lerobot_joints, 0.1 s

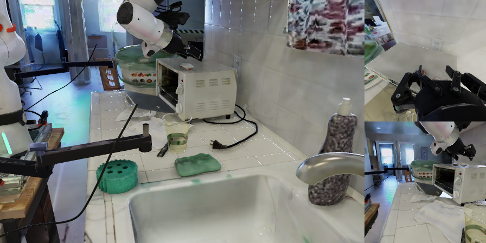R joints -19 4 22 -126 108 155 55, 672 67 242, 76 44 -48, 50 -86 0, 78. Camera 366 -1060 429, 21 91 -36, 97 -22 0
{"j1.pos": -18.9, "j2.pos": 4.2, "j3.pos": 21.8, "j4.pos": -125.8, "j5.pos": 107.7, "j6.pos": 155.5, "j7.pos": 54.7, "grip.pos": 89}

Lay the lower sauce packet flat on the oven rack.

{"j1.pos": -19.4, "j2.pos": 3.9, "j3.pos": 22.0, "j4.pos": -126.5, "j5.pos": 107.7, "j6.pos": 155.0, "j7.pos": 54.6, "grip.pos": 89}
